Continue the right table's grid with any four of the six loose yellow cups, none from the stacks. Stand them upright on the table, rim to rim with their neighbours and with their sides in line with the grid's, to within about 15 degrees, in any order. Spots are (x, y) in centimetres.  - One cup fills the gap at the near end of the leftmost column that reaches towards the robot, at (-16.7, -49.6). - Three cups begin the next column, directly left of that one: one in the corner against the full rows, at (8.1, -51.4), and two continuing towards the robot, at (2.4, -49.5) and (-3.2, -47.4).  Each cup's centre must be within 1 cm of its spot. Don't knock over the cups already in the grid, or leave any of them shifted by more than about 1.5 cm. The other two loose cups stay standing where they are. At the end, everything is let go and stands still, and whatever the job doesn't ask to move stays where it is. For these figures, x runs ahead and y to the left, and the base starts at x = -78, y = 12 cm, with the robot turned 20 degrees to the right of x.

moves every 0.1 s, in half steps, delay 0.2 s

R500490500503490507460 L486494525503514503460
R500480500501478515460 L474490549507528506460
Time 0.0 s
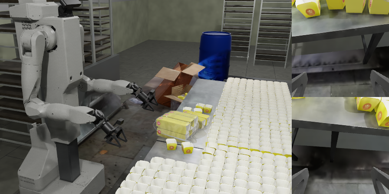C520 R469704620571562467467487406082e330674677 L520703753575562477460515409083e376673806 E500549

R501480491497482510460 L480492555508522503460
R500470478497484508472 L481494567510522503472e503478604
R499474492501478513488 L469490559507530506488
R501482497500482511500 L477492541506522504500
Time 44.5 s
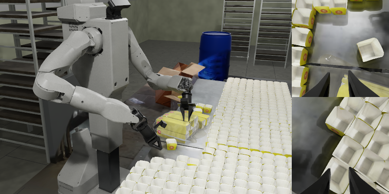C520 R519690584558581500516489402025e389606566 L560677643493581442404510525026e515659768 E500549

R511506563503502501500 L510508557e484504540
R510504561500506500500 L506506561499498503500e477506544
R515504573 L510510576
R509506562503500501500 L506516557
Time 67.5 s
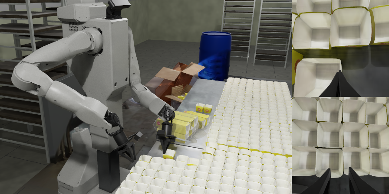C520 R487690554551582474466491406025e364594570 L526706594488582444406509534000e486665722 E500549

L510500482e525490492
L511500487
L512506493
L504508495
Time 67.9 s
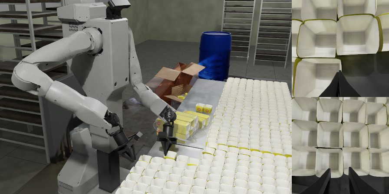C520 R487690554551582474466491406025e364594570 L528706590488582444406509534000e489663720 E500549

L501504495
L501500495e517496506
L501498495e520496507
L503498501499502498527
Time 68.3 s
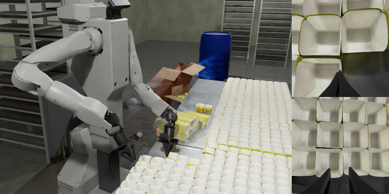C520 R487690554551582474466491406025e364594570 L528707589487581443406509534000e490663719 E500549

L508500505499500498527
L503496505500500500520
L500488504
L499462510
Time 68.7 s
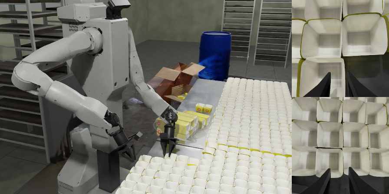C520 R487690554551582474466491406025e364594570 L529707590488581443406509534026e492662720 E500549

L497442515e525500523
L507420531e536500537
L513410546
L522406557
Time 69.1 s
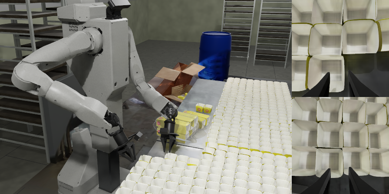C520 R487690554551582474466491406025e364594570 L528695594487582444406508534026e497662725 E500549

L525410562
L517448541
L512482516e503502510
Le491504496
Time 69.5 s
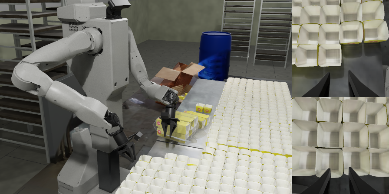C520 R487690554551582474466491406025e364594570 L531680603487581443406509534026e502662731 E500549

L494502497
L490504499
L496504500
L496504500
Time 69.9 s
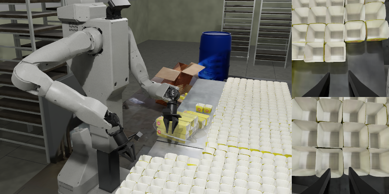C520 R487690554551582474466491406025e364594570 L533679602489581443406510533026e503662732 E500549

hold
hold
hold
hold
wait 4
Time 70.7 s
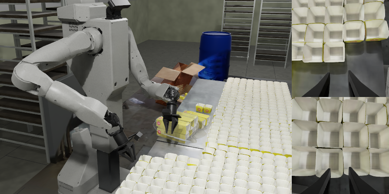C520 R487690554551582474466491406025e364594570 L532679602488581443406510533026e502662732 E500549

hold
hold
hold
hold
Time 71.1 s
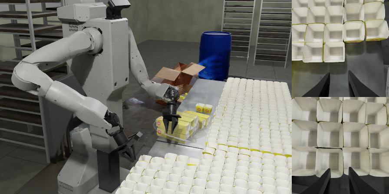C520 R487690554551582474466491406025e364594570 L532679602488581443406510533026e502662732 E500549

hold
hold
hold
hold
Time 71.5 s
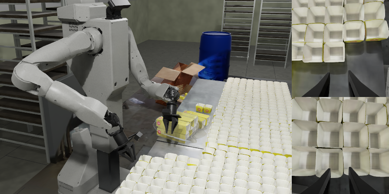C520 R487690554551582474466491406025e364594570 L532679602488581443406510533026e502662732 E500549

hold
hold
hold
hold
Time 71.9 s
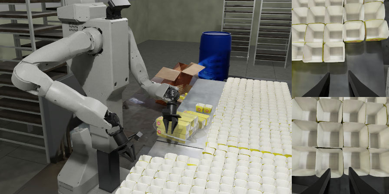C520 R487690554551582474466491406025e364594570 L532679602488581443406510533026e502662732 E500549

done
